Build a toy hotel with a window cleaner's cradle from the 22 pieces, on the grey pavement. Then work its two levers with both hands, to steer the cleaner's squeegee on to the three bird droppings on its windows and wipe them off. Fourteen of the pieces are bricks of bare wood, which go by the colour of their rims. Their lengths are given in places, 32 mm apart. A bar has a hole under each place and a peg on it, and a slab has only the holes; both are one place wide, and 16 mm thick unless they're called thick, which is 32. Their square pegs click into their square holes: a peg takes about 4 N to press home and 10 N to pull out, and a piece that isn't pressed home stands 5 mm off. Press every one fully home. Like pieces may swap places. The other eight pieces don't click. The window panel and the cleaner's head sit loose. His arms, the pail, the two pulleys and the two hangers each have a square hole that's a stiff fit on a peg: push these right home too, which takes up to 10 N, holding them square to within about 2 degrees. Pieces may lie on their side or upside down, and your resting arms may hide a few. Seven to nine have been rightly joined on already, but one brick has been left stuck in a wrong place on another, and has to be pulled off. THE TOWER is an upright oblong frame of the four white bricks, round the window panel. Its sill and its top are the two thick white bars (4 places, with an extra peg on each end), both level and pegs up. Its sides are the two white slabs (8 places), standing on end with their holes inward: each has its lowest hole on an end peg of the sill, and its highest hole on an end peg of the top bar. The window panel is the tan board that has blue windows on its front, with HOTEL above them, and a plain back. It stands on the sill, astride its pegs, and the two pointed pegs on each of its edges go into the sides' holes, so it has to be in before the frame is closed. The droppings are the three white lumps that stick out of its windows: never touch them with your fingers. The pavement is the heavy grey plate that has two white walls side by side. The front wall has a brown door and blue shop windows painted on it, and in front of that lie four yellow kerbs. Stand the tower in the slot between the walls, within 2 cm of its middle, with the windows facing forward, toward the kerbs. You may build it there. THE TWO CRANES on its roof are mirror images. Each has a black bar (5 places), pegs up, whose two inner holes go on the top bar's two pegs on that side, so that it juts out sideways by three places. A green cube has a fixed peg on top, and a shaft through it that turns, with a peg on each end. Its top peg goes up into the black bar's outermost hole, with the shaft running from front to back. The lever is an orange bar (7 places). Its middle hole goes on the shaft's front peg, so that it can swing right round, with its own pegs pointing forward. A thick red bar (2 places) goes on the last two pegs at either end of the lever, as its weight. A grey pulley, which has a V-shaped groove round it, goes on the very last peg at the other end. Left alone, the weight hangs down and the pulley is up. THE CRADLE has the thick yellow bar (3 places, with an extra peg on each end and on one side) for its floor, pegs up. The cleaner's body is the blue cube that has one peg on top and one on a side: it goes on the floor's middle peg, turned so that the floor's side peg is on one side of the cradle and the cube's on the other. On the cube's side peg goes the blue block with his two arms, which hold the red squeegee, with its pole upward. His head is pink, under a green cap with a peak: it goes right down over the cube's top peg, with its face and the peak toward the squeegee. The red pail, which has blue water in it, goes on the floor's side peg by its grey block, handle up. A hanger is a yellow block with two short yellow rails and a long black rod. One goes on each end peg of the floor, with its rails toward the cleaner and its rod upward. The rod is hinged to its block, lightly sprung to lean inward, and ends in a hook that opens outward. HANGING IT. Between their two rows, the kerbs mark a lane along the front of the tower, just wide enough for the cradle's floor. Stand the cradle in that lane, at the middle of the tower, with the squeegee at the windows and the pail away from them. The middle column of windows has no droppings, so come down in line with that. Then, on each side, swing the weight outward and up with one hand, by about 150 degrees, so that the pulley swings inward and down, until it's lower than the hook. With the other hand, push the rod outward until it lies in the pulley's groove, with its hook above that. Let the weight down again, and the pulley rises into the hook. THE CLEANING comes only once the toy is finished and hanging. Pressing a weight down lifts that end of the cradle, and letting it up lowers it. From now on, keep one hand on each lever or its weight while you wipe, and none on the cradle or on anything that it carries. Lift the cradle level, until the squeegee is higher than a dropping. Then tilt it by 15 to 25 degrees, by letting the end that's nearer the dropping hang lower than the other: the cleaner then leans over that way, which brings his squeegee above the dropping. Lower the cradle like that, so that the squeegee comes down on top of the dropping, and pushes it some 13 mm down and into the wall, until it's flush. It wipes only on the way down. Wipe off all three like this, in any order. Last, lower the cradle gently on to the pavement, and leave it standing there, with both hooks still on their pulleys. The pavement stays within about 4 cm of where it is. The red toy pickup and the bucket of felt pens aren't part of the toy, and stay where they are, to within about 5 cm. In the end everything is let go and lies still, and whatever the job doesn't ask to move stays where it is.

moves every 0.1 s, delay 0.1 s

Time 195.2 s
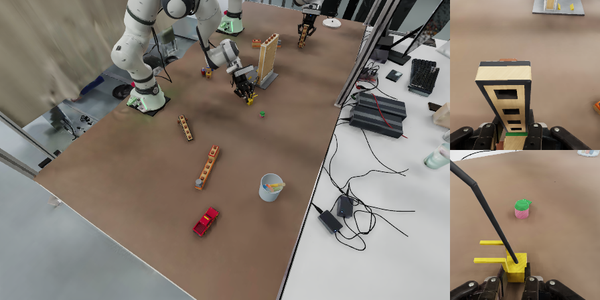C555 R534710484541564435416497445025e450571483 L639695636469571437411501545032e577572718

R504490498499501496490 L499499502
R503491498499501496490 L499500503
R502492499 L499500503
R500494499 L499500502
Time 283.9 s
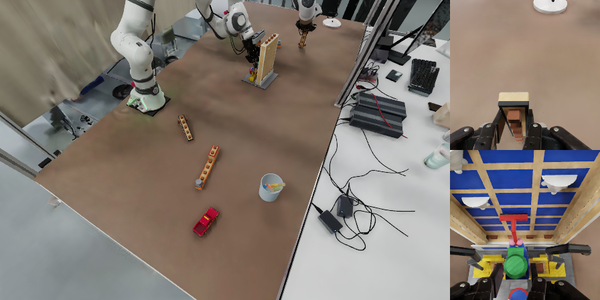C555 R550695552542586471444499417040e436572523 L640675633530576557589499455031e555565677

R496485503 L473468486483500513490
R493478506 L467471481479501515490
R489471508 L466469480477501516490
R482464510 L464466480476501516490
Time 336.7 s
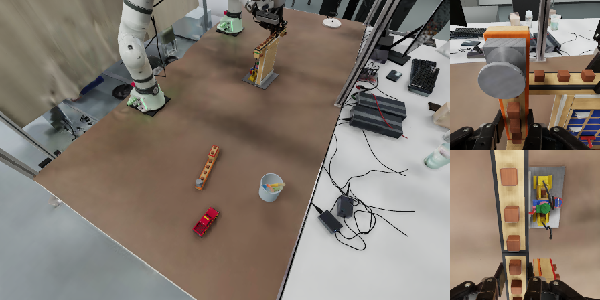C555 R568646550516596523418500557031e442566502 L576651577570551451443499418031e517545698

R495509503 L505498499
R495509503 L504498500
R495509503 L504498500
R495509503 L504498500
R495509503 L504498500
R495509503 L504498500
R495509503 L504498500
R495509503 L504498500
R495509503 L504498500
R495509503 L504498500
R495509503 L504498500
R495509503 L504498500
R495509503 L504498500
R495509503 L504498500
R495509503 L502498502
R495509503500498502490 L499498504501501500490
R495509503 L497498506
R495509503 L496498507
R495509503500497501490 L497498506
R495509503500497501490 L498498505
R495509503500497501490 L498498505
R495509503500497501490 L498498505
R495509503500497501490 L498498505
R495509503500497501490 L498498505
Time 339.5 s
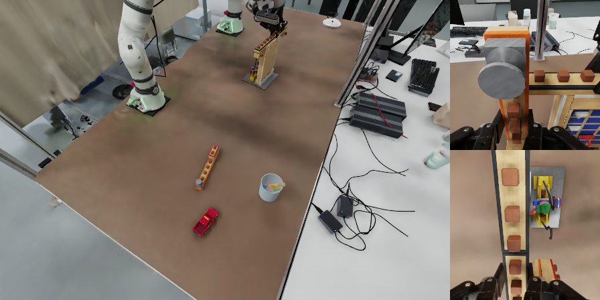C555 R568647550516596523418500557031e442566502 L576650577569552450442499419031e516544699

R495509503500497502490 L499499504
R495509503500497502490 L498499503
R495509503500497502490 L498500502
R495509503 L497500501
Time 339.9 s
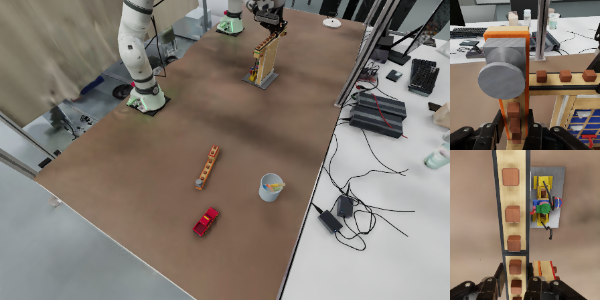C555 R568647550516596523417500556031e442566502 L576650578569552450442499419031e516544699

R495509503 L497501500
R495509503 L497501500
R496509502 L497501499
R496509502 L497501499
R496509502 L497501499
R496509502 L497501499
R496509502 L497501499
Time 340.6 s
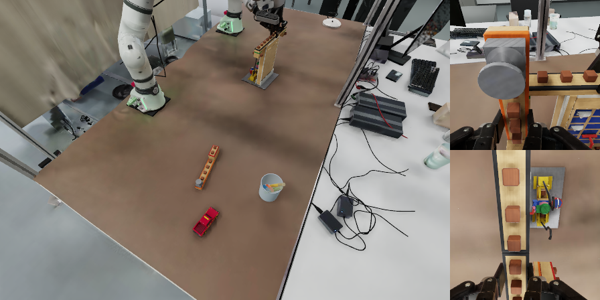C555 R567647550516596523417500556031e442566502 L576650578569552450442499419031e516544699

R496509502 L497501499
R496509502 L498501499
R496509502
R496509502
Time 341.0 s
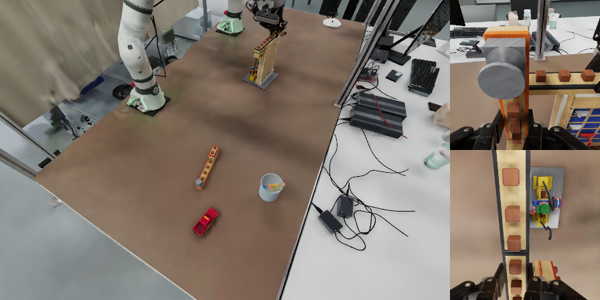C555 R567647550515596523417500556031e442566502 L575650578569552450442499419031e516544699

R496509502
R496509502
R496509502
R496509502
R496509502
R496509502
R496509502
R496509502 L502501499
R496509502 L503501498
R496509502 L504501497
R496509502 L505501497
R496509502 L505501497
R496509502 L505501497
R496509502 L505501497
R496509502 L505501497
R496509502 L505500496
R496509502 L505500496
R496509502 L504499496
R496509502 L503499497
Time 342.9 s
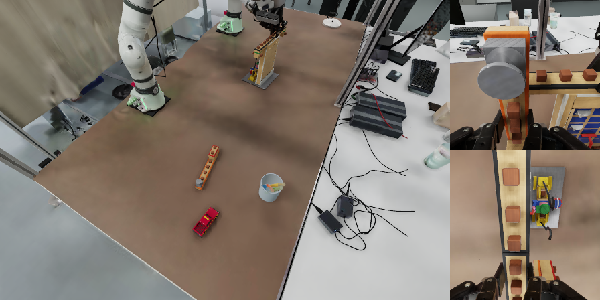C555 R567647550515596523417500556031e442566502 L576651578569552450442499418031e516544699

R496509502 L503498498
R495509503 L503498498
R495509503 L503498498
R495509503 L503498499
R495509503 L503498499
R495509503 L502498499
R495509503 L502498499
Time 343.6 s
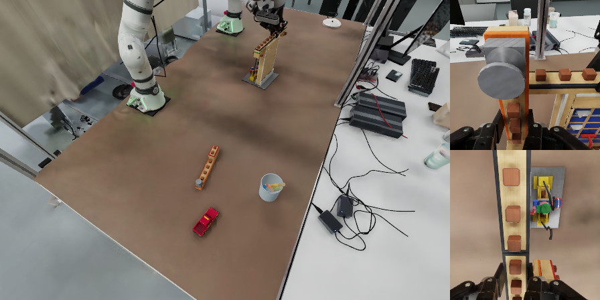C555 R568647550516596523417500556031e442566502 L576651577569552450442499419031e517544699

R495509503 L502498499
R495509503 L502498499
R495509503 L502498499
R495509503 L502498499
R495509503 L502498499
R495509503 L502498499
R495509503 L502496499
R495509503 L502494498
R495509503 L503495498
R495509503 L503496498
R495509504 L503496498
R495509504 L503496498
R495509504 L503496498
R495509504 L503496498
R495509504 L503496498
R495509504 L503496498
R495509504 L503496498
R495509504 L503496498
R494509504 L503496498
R494509504 L503496498
R494509504 L503496498
R494509504 L502496498
R494509504 L502496498
R494509504 L501497499
R494509504 L499498500
R494509504 L498499500
R494509504 L497499501
R494509504 L497499501
R494509504 L497499501
R494509504 L497499501
R494509504 L497499501
R494509504 L497499501
R494509504 L497499501
R494509504 L497499501
R494509504 L497499501
R494509504 L497499501
R494509504 L497499501
R494509504 L497499501
R494509504 L498499501
R494509504 L498499501
R495509503 L498500502
R495509503 L498500502
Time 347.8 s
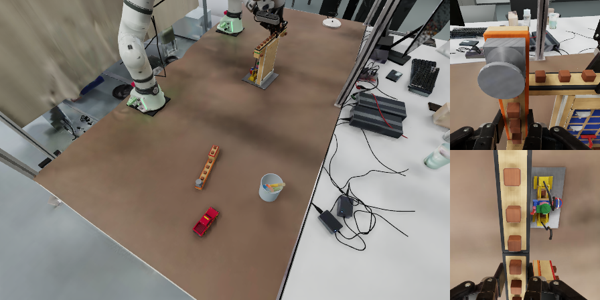C555 R568647550515596523417500556031e442566502 L576650577569552450442500419031e516544699

R495509503 L498500502
R495509503 L498500502
R495509503 L498500502
R495509503 L499501502
R495509503 L499501502
R495509503 L500502502
R495509503 L500503503
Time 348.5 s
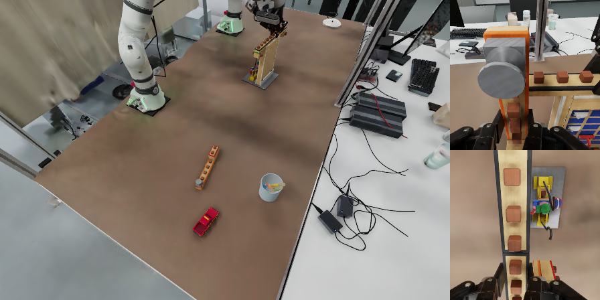C555 R568647550515596523417500556031e442566502 L576650577569552450442499419031e516544699

R495509503 L500503502
R495509503 L500503502
R495509503 L500502501
R495509503
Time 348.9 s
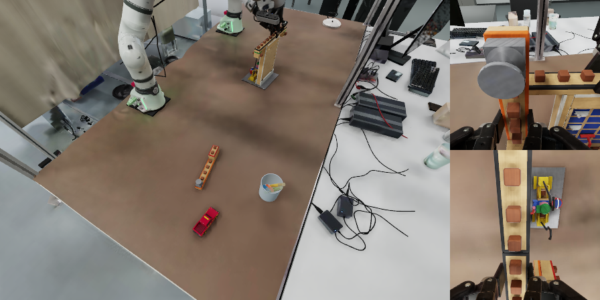C555 R568647550515596523417500556031e442566502 L576650578569552450442499419031e516544699

R495509503
R495509503
R495509503
R495509503 L500500500
R495509503 L499500501
R495509503
R495509503
R495509503
R495509503
R495509503
R495509503
R495509503
R495509503
R495509503
R495509503
R495509503
R495509503
R495509503
R495509503
R495509503
R495509503 L500501499
R495509503 L501501499
R495509503
R495509503
R495509503
R495509503
R495509503
R495509503
R495509503
R495509503
R495509503
R495509503
R495509503
R495509503
R496509503
R496509503
R496509503
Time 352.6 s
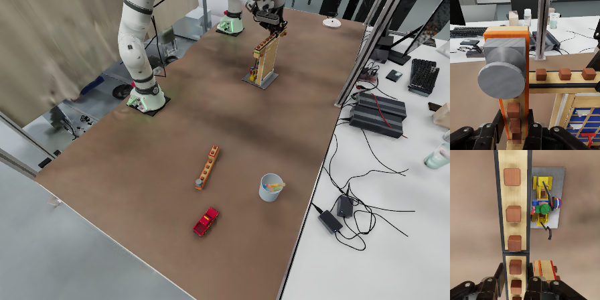C555 R568647550515596523417500556031e442566502 L575651578569552450442499418032e516544699

R496509503 L501499498
R496509503 L501499498
R495509503 L501498498
R495509503 L502498498
R494509503 L502498498
R494509504 L502499498
R494509504 L503500498
R494509504 L503500499
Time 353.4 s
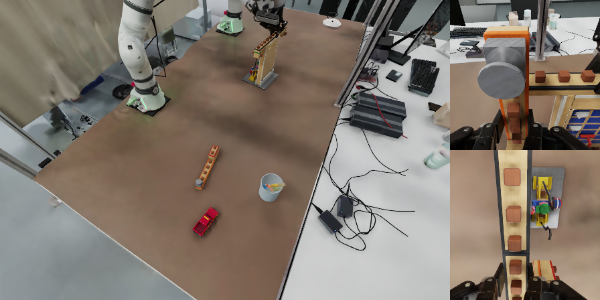C555 R567647550515596523417500556031e442566502 L576650577569552450442499418032e516544699

R494509504 L503500499
R494509504 L504500498
R494509504 L504500498
R494509504 L504499498
R494509504 L503499499
R494509504 L502499499
R494509504 L502499499
R494509504 L502499499
R494509504 L502499499
R494509504
R494509504
R494509504
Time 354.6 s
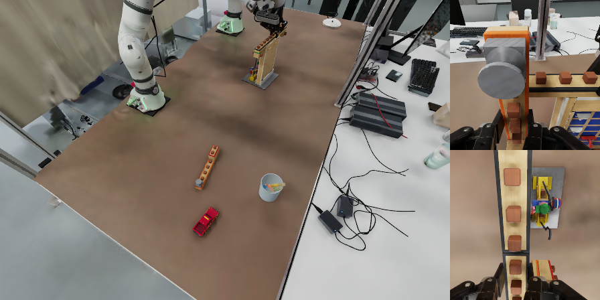C555 R567647550515596523417500556031e442566502 L576650577569552450442499418032e517545698

R494509503
R494509503
R494509503
R494509504 L502499499
R493510505 L504498498499500499490
R492510505500497501490 L505498498
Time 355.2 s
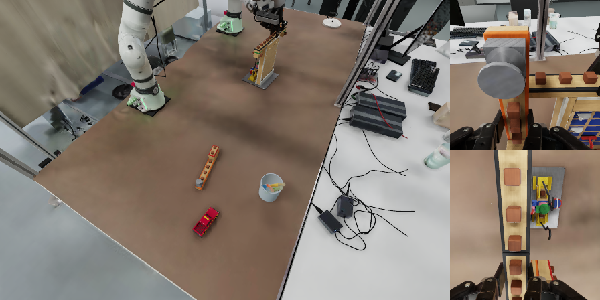C555 R567647550515596523417500556031e442566502 L577650577569552450442500419032e517545698

R491511505500497501490 L507497497498499499490
R491511506500496501490 L509496496
R491511506500496501490 L510496495498498499490
R491511506500496501490 L510496495498498499490
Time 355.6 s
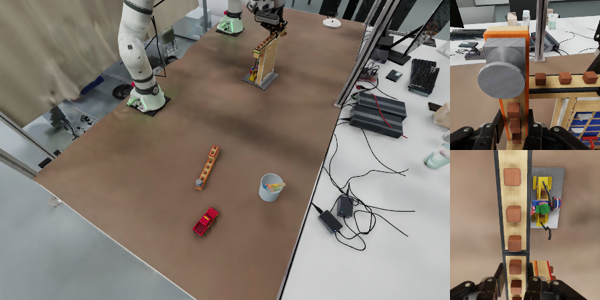C555 R567647550515596523417500556031e442566502 L577650577569552450441500419032e518545698

R491511506500496501490 L509496496498498499490
R491511506500496501490 L508496497498498499490
R491511506500496501490 L507496498
R490511506500496501490 L506496498
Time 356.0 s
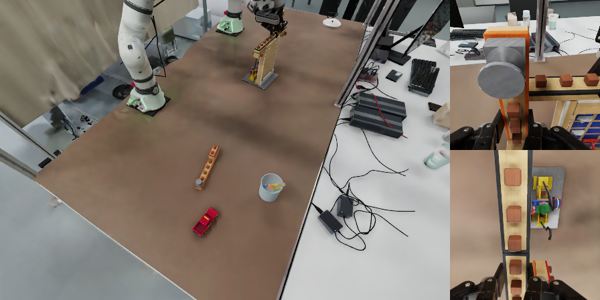C555 R568647550515596523417500555031e442566502 L578651576569552450441500419032e518545697

R490511506500496501490 L506496498
R490511507500496501490 L506496498
R490511507500496501490 L506496498
R490511507500496501490 L505496499
R489511507500496501490 L505496499
R489511507500496502490 L504496499
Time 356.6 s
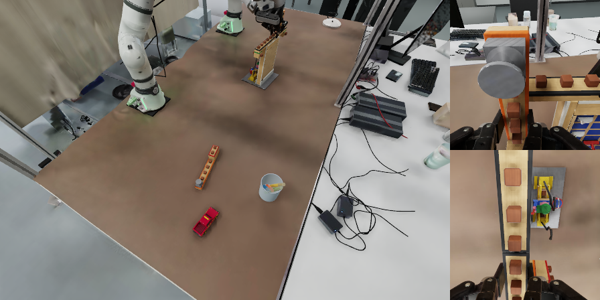C555 R568647550515596523417500556031e442566502 L578650576570551450442500419032e519545697

R489511507500496502490 L504496499
R489511507500496502490 L504496499
R489511507500496502490 L504496499
R489511507500496502490 L504496499
R489511507500496502490 L504496499
R489511507500496502490 L504496499
R489511507500496502490 L504496499
R493506505500498501490 L501498501
R497501503500500500490 L497500502500500500490
R497501503500500500518 L497500502500500500514
R497501503500500500518 L497500502500500500512
R497501503500500500518 L497500502500500500512
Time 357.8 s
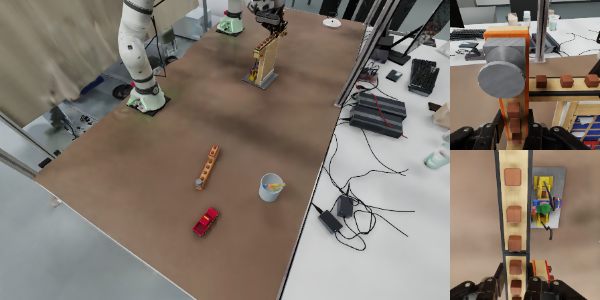C555 R568647550515596523417500556038e442566502 L579650575570550450442500419038e519545697

R498499503500500500512 L495503503500500501505
R499495502 L492505504
R500493501 L492506504
R500493501 L492506504
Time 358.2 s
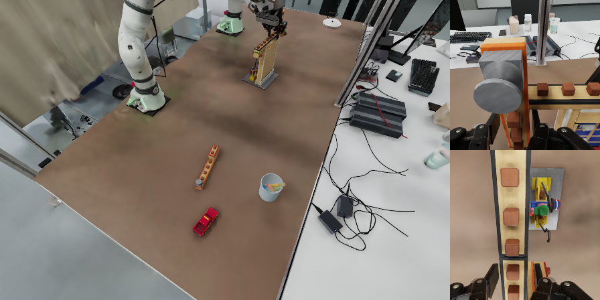C555 R567648550514596523417499555050e442566502 L580649575571550450442500418044e519545697

R501493500 L492506504
R501494500 L493505504
R501496499 L495502503
L497500502
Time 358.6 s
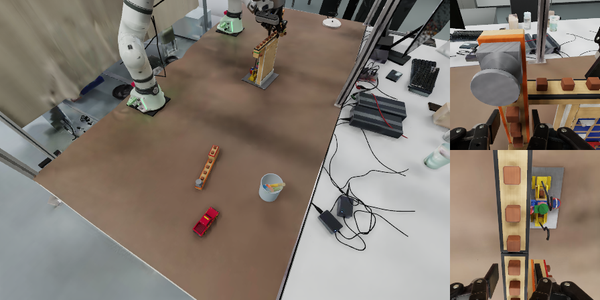C555 R567647551515596524417500555050e442566502 L578651576570551450442500419044e519545697

L499499501
L500498501
L500498501
R498494498 L494494505
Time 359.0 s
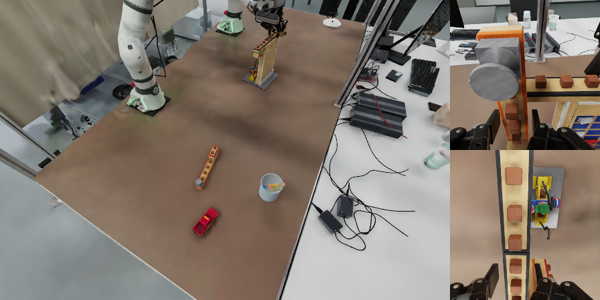C555 R567646550515596523417500555050e441565502 L578651576570551450442499419044e518545698

R497486497 L489491510
R495474494 L482485515
R492465492 L477481519
R487463482 L473476524500499502506
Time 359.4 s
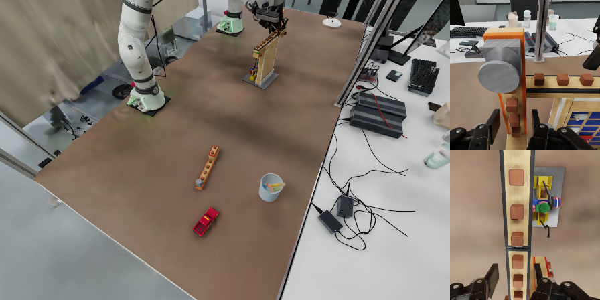C555 R567643550516596523417500555050e440564501 L574649578569552450442497418044e514544700

R482464473 L471473527499499505507
R484476476 L479477523500499504505
R479489469500498502500 L486480520499498505500
R475499463500497502500 L489485517498497507500
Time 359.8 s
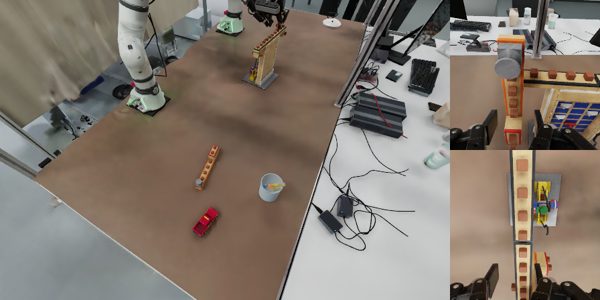C555 R564631543517596523418501557050e436560498 L565642583567554449445491417050e503544710

R472504457500496502500 L489489515498497510500
R475503464500497501500 L493492512499498509500
R474501464501497501500 L494493508499498509500
R473500464501497500500 L494494505498497510500
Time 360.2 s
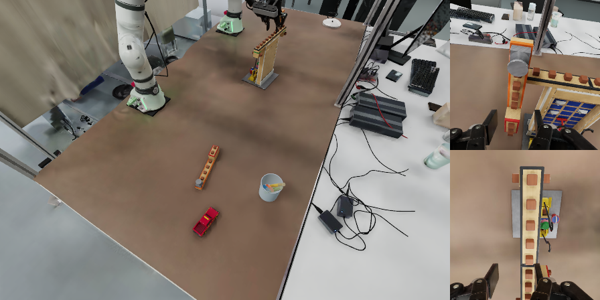C555 R559632531515596522417500556050e431556494 L561638587563559449450481416050e498545716

R471501461501496500500 L492494503498497512500
R476501467501497499500 L494496502499498510500
R476500467502497499500 L496497498499498510500
R475500465502497499500 L498498494499498511500
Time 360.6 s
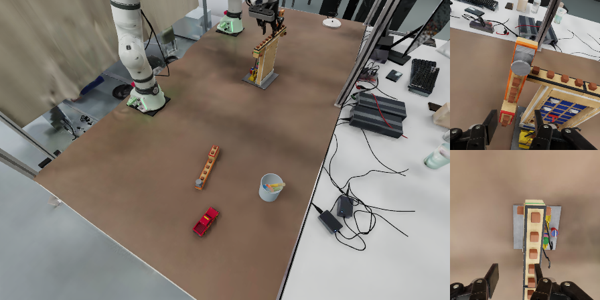C555 R554632521514597522416499554050e426552491 L559636587559563449456472415050e498545719

R474501461501496499500 L498498490499497512500
R478501468501497498500 L499500490500498510500
R478500467501497498500 L500500484500498510500
R477500466501497498500 L500501478500498512500
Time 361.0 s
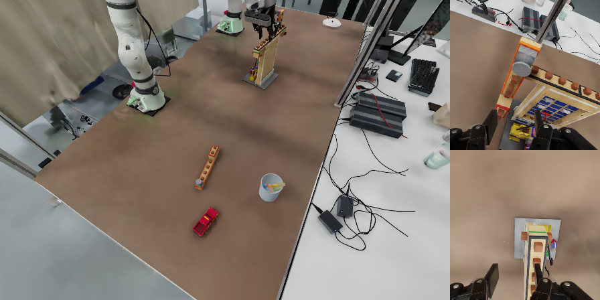C555 R548632509513597522415499553050e419549487 L558634586554568449466463414050e500544721

R475500462501497499500 L501501473500497513500
R479500468501497498500 L503504475501498511500
R479500467501497499500 L503506474501498511500
R478499466501496499500 L503506473501497512500
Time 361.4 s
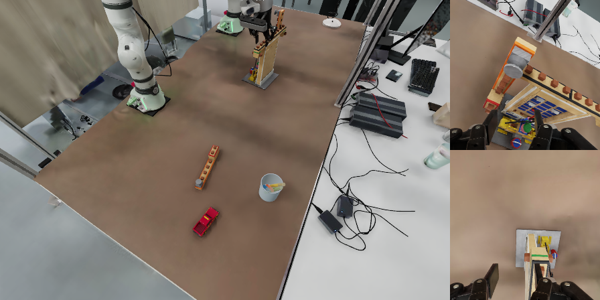C555 R543632499513597522415499552050e415547484 L557633582548571449474456414050e502544719

R476500462501496499500 L503505471501497513500
R479499469501497499500 L504505474502498511500
R477499468501497499500 L504506474503497511500
R475499467501496500500 L504506474503497511500
